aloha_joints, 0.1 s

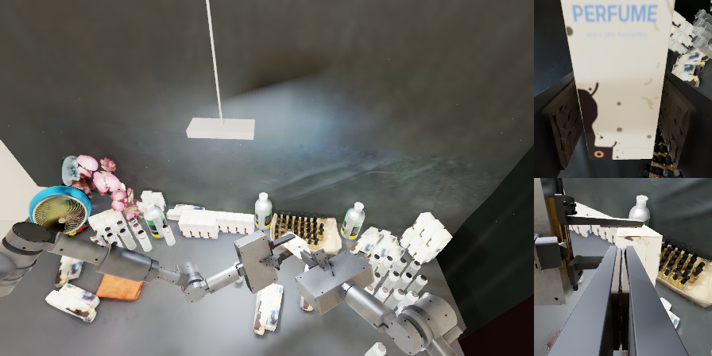R joints 79 -107 -108 -111 3 34 -3, 450 -108 311, 77 39 -50, 47 -88 3, 0. L joints 37 91 9 -58 91 52 -106, 523 -81 263, 50 -86 0, -43 -26 -86, 36. Torso joints 11. Base. Camera 83 0 912, 75 0 -66, 1 -100 1
[0.651, 1.589, 0.166, -1.004, 1.592, 0.903, -1.844, 0.47, 1.376, -1.865, -1.892, -1.945, 0.051, 0.599, -0.050, 0.00, 0.011, 0.000, 0.000, 0.000]

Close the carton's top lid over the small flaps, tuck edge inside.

[0.651, 1.589, 0.166, -1.004, 1.592, 0.903, -1.844, 0.42, 1.397, -1.855, -1.880, -1.929, 0.068, 0.601, -0.051, 0.00, 0.011, 0.000, 0.000, 0.000]
